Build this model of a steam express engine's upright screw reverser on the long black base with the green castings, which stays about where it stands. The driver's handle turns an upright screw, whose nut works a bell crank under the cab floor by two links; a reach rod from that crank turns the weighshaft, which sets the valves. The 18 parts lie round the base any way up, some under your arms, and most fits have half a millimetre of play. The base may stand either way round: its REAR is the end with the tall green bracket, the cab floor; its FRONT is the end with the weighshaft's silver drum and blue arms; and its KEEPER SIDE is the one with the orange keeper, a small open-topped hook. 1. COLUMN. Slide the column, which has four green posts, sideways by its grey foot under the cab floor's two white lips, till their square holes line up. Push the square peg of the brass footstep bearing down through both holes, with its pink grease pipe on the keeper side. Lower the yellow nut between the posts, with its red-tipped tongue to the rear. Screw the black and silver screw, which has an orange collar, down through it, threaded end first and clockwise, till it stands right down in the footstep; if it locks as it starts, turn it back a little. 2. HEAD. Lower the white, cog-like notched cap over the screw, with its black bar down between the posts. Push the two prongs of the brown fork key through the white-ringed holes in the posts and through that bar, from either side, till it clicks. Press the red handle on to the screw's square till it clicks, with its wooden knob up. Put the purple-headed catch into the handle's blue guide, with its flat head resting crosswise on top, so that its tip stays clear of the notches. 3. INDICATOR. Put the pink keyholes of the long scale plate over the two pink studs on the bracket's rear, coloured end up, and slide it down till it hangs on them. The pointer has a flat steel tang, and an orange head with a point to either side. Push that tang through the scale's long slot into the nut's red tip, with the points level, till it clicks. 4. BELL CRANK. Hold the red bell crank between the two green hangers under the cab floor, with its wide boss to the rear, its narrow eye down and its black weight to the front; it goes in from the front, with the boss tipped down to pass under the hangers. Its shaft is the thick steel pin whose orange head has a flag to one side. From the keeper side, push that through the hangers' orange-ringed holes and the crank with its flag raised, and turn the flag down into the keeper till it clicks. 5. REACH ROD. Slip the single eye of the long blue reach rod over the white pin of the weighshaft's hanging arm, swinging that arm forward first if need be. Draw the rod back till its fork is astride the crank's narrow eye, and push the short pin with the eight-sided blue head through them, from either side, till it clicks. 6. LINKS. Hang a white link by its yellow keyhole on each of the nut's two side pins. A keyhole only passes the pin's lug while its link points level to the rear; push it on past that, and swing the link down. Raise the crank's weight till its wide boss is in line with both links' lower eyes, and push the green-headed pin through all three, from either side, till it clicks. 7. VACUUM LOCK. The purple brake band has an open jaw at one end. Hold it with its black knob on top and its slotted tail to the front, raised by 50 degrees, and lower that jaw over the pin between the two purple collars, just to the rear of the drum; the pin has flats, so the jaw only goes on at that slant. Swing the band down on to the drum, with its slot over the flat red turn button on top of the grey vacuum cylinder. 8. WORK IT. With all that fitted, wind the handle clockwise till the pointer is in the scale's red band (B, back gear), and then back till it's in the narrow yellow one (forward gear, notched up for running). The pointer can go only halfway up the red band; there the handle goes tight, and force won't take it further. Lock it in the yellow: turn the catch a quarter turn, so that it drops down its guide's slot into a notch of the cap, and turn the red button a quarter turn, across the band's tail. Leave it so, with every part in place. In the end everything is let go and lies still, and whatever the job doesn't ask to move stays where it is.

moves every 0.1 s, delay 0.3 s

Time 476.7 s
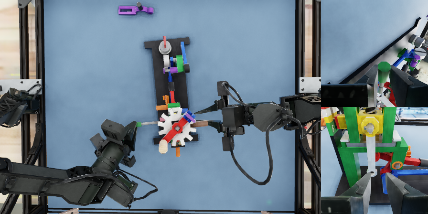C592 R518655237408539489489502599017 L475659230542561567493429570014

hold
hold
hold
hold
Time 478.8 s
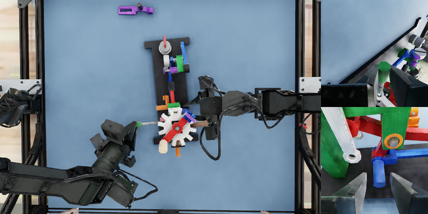C592 R512666240415550485488510599028 L475659230543561567493429570014

R497501500
R497502500
R498502500
R498501500
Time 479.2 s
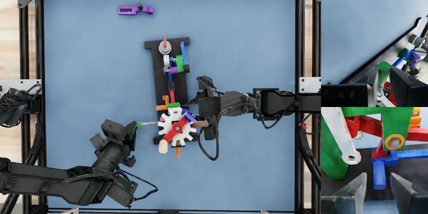C592 R511667240415550485488510599028 L475659230542561567493429570014

R498502500
R498501500
hold
hold
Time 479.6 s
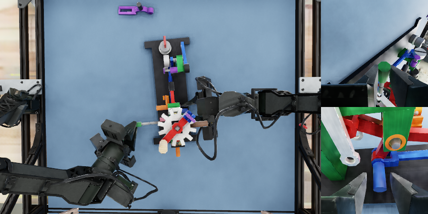C592 R510667240415550485488510599028 L475659230542561567493429570014

hold
hold
R500500500500500500471
R500500500500500500471
R500500501500501500483
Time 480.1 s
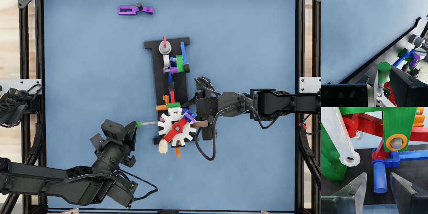C592 R510668239415550485488510599028 L475659230542561567493429570014

R500500500500500500487
R500500501500500500487
R500500501500500500487
R499500503
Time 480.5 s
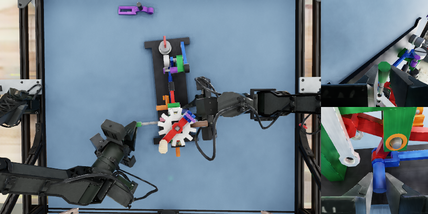C592 R510668239415550485489510599013 L475659230542561567493429570014

R500502504
R499502506
R500502505
R500501505
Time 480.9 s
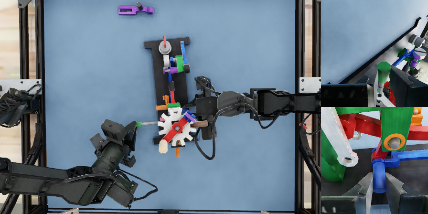C592 R510668240415550485489510599013 L475659230542561567493429570014

R500501504
R500501504
R500501504
R499499504
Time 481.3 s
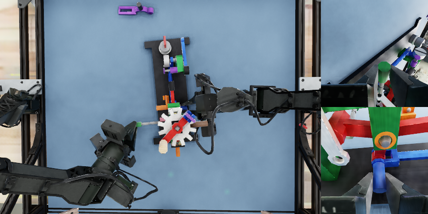C592 R510669242415550485489510599013 L475659230542561567493429570014

R500500503
R500500502
R500501502
R499500502
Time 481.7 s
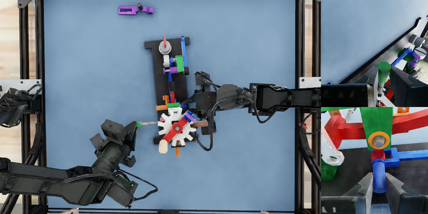C592 R509669243415550485489511599013 L475659230542561567493429570014

R500500503
R500500502
R500500503
R500500503
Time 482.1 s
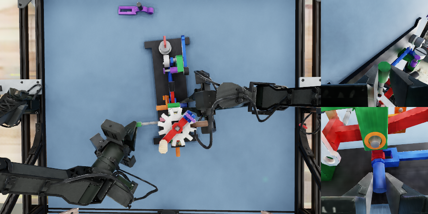C592 R509669244415550485489511599013 L475659230542561567493429570014

R500500503
R499499503
R500500503
R500499502
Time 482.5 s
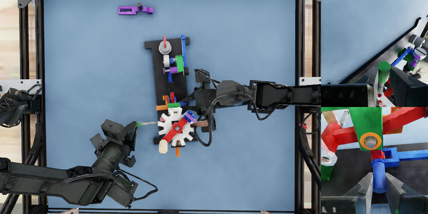C592 R509669245415550485489511599013 L475659230542561567493429570014

hold
hold
hold
hold
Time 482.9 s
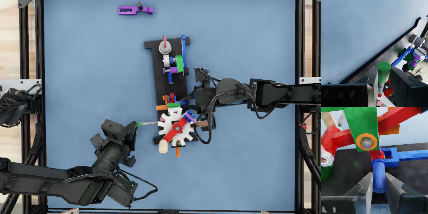C592 R509669246415550485489511599013 L475659230542561567493429570014

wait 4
L502500500
L504500501
L505500501
L505500501
L505499500499501500490
L504499500
L504500500
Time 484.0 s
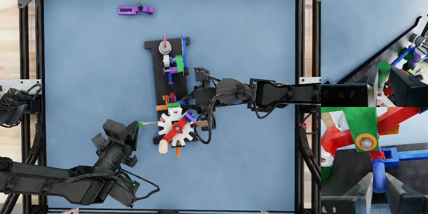C592 R509669246415550485489511599013 L476659230543561566492429570014

L504500501
L505500501
L504500500
L505500500
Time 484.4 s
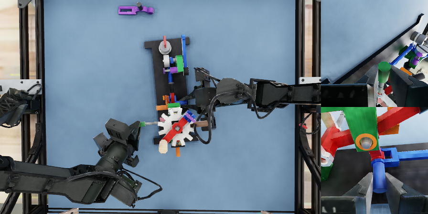C592 R509669246415550485489511599013 L478659230543562566493430571014

L505500501
L504501501
L504500500
L505500500
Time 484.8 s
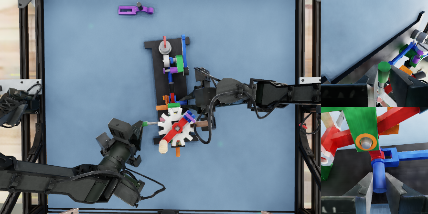C592 R509669246415550485489511599013 L479659231543562566493430571014

L505500500
L504500500501499500490
L504500500
L504500500
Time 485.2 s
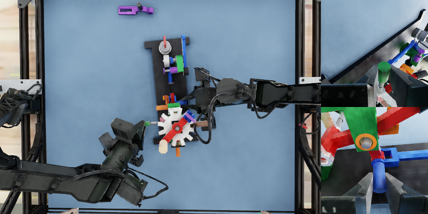C592 R509669246415550485489511599013 L481659231543562566493430571014

L505500500
L505500500
L505500500
L505499500500499500490
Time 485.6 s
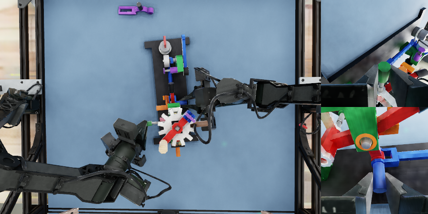C592 R509669246415550485489511599013 L483659231542562566492429570014

L503499500
L503500500
L505500500
L505499501
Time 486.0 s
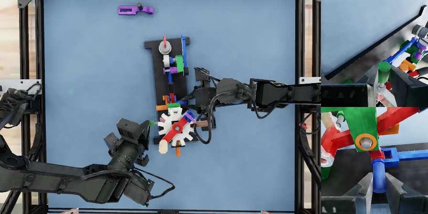C592 R509669246415550485489511599013 L485659231542562567492429570014

L505500500
L505500500
L505500500
L504500500
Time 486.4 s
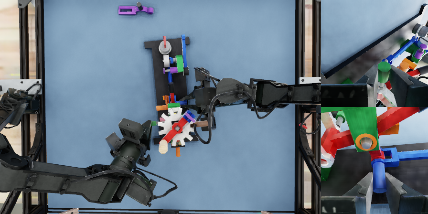C592 R509669246415550485489511599013 L486659231542562567492429570014

L505500500
L505500501
L505500501
L505500501
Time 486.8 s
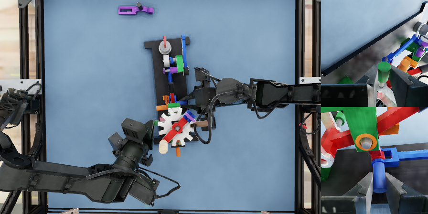C592 R509669246415550485489511599013 L488659231541562567492429570014

L505500501
L504500500
L504500501
L505500501
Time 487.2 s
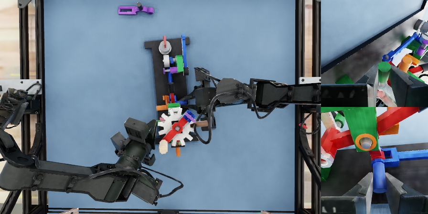C592 R509669246415550485489511599013 L490659232542562567492429570014

L505500500
L505500500
L505500500
L505500501
